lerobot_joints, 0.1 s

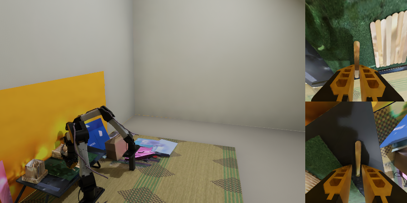R joints 17 129 107 -62 4 40, 444 -180 44, 12 -3 -99, -38 -92 -2, 20. L joints -37 104 68 -47 -3 -20, 283 108 38, 13 -4 -99, -29 -96 -1, 7. Camera -665 1167 855, 30 -92 -25, -95 -31 0
{"right_j1.pos": 17.4, "right_j2.pos": 129.4, "right_j3.pos": 107.5, "right_j4.pos": -62.3, "right_j5.pos": 4.0, "right_j6.pos": 39.8, "right_grip.pos": 21, "left_j1.pos": -37.3, "left_j2.pos": 104.1, "left_j3.pos": 67.9, "left_j4.pos": -46.7, "left_j5.pos": -2.7, "left_j6.pos": -19.6, "left_grip.pos": 8}

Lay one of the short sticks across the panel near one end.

{"right_j1.pos": 17.3, "right_j2.pos": 129.6, "right_j3.pos": 106.7, "right_j4.pos": -61.8, "right_j5.pos": 3.9, "right_j6.pos": 39.9, "right_grip.pos": 21, "left_j1.pos": -38.7, "left_j2.pos": 97.9, "left_j3.pos": 74.3, "left_j4.pos": -56.6, "left_j5.pos": -4.3, "left_j6.pos": -9.7, "left_grip.pos": 3}
